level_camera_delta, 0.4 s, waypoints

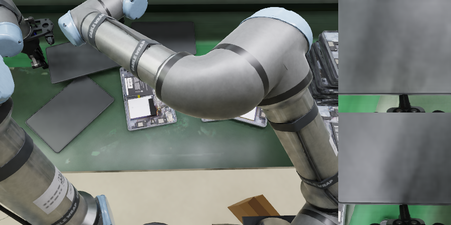R -179 702 597, 1 100 0, -34 0 94, 0. L -440 705 501, -1 100 0, 35 0 -94, 0. Camera 747, 1 91 41, 100 -1 0

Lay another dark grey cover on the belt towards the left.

R499499515500509500500 L498500538500509499501
